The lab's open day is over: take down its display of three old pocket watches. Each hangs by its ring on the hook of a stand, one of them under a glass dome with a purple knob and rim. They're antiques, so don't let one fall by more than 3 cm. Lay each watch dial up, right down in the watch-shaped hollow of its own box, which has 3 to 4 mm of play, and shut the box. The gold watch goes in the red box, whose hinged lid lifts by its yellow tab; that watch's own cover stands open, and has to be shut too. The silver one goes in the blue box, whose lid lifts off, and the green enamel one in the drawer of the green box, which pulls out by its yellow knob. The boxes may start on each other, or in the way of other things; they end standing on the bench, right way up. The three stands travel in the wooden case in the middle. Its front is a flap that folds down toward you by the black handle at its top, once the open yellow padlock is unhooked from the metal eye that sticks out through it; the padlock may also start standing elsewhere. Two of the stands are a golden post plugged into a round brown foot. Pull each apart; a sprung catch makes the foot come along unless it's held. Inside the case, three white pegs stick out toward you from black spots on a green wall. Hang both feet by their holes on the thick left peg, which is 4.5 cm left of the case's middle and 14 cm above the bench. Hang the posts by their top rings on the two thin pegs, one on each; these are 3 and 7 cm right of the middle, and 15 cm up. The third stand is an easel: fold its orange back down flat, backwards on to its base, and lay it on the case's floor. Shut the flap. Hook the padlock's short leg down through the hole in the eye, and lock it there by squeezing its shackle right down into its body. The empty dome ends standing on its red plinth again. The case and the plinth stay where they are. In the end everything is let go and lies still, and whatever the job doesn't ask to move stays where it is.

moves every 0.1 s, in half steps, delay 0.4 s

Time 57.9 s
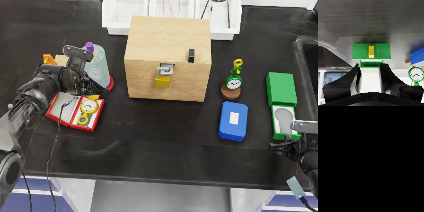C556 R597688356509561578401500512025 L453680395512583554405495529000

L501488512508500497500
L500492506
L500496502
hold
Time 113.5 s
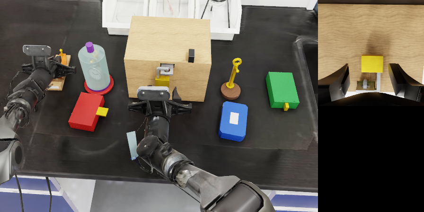C556 R507672389507521597400501507058 L420690434507540591400501507000

R504506526
R502504520
R497500512
R498500506
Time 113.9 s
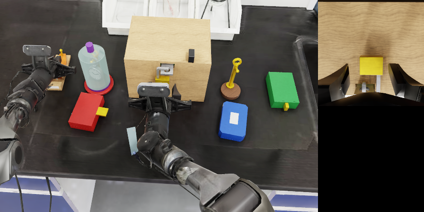C556 R508673393508521597400500508058 L420690434507540591400501507000

hold
R498496500
R496496500
R496496500
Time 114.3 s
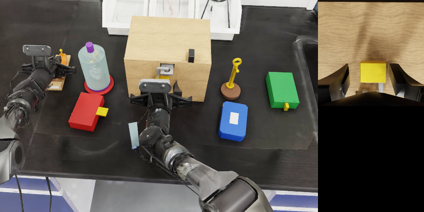C556 R508674395508522597400501508058 L420690434507540591400501507000

R496496500500500502460
R498498500500500502460
R498498500500500502460
R498498498500500500462
R500498500500500500462
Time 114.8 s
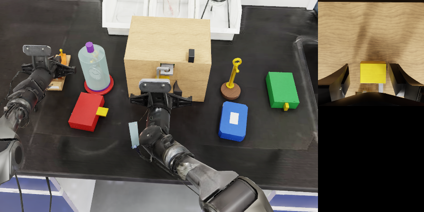C556 R508674396508522597400500508045 L420690434507540591400501507000

R500498500500500500462
R500484500
R500470500
R500462500
